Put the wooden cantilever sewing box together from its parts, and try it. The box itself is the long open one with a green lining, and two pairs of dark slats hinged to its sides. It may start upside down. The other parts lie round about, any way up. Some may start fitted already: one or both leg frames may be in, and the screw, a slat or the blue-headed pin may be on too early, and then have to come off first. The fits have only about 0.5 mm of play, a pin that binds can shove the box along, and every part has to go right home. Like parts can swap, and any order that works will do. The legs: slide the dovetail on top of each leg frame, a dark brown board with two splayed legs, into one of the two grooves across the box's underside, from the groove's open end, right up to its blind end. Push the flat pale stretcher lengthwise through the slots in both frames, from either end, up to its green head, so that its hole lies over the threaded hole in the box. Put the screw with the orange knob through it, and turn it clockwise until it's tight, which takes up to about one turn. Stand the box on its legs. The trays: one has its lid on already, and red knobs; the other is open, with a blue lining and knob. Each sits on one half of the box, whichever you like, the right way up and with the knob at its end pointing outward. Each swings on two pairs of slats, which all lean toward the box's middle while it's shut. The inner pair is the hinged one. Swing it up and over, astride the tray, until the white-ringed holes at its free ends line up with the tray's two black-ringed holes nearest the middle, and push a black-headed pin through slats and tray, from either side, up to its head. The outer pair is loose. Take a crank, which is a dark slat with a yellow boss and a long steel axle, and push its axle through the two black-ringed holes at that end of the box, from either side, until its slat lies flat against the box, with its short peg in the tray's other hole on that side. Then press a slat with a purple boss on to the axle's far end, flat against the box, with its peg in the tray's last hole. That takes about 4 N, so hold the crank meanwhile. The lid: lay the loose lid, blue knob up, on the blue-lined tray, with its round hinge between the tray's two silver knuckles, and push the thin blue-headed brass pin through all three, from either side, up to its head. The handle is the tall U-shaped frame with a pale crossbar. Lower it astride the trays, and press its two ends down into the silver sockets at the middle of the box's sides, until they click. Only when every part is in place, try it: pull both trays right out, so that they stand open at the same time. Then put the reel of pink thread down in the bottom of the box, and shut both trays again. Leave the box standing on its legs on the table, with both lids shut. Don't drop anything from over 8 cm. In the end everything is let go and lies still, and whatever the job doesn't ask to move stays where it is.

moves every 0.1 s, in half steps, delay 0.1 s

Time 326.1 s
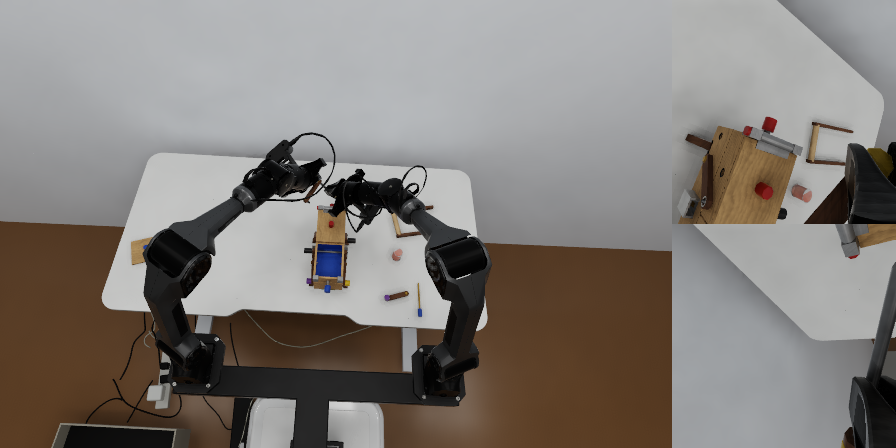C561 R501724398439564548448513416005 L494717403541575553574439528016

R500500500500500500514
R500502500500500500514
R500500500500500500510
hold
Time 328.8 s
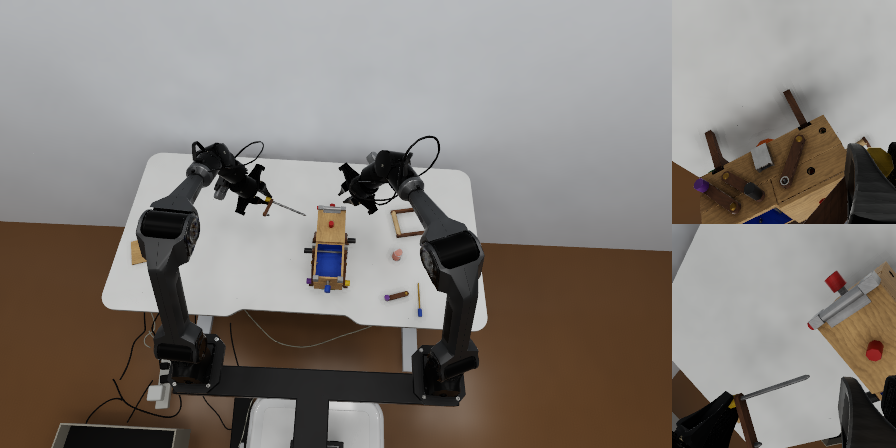C561 R512726394459588522562545436017 L459746401547587511534471589016

R510530501527426448500 L508644498438460473490
R510528501525432452500 L512624497445464477490
R510526503524438457500 L516604495451470479490
R508520504516452467500 L522556497469480486490
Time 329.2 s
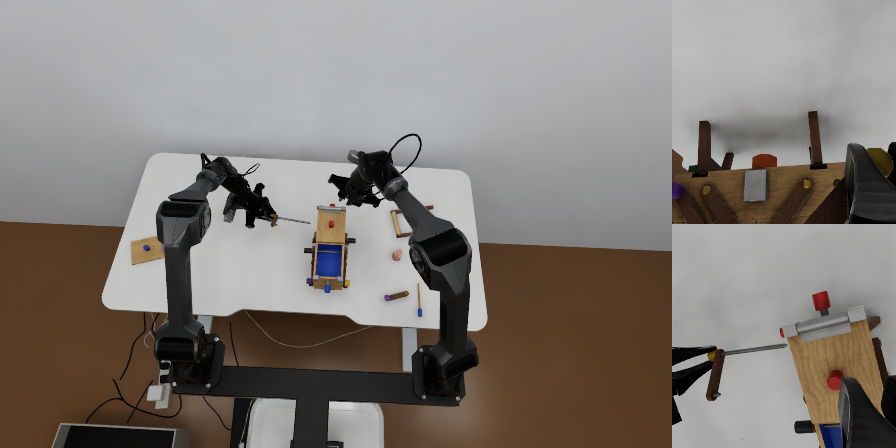C561 R513731394474594522591532472017 L460771401556583495512498599016

R508514506512462473500 L528520496483488491490
R506508504509476483500 L522494497492494494490
R504504502505486490500 L516488499496496494490
R502502500502494496500 L514490497496498494490
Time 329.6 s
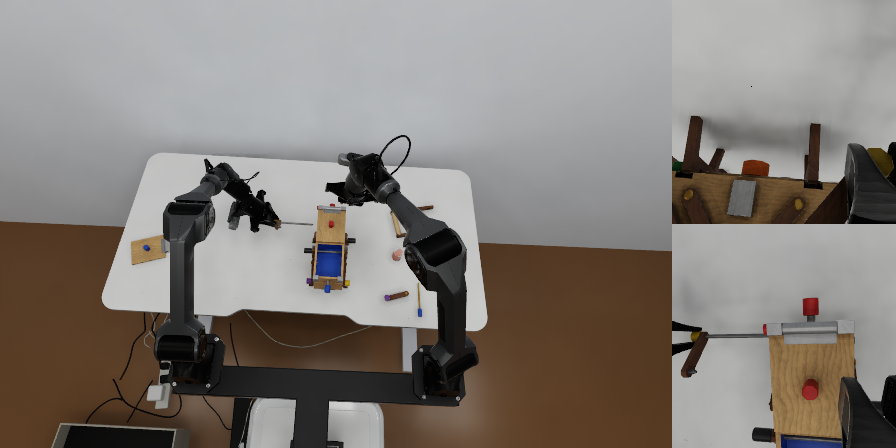C561 R514733395482595524598521492017 L461777401559580492505507600016

L514490495496500496490
L512490495
L512492493
L510494493
